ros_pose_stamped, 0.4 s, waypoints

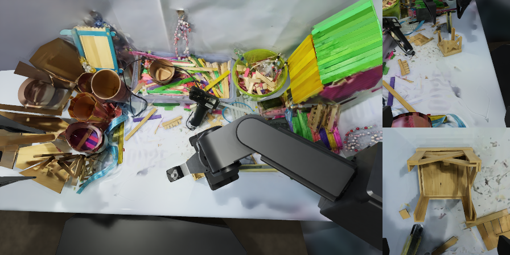R 374 -129 107, 0 0 -100, 84 54 0, 80. L 320 229 219, 13 -93 -35, -99 -14 0, 86. Camera 314 -85 603, 27 3 -96, 15 -99 1
right_pose: {position: {x: 0.3743, y: -0.1288, z: 0.1071}, orientation: {x: -0.480, y: -0.877, z: -0.001, w: 0.003}}
right_gripper: {position: 0.0805}
left_pose: {position: {x: 0.3201, y: 0.2289, z: 0.2189}, orientation: {x: 0.619, y: -0.539, z: 0.430, w: 0.375}}
left_gripper: {position: 0.0857}

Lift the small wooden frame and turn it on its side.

right_pose: {position: {x: 0.3752, y: -0.1294, z: 0.0558}, orientation: {x: -0.473, y: -0.881, z: -0.011, w: -0.006}}
right_gripper: {position: 0.0821}
left_pose: {position: {x: 0.3199, y: 0.2287, z: 0.2188}, orientation: {x: 0.619, y: -0.539, z: 0.430, w: 0.375}}
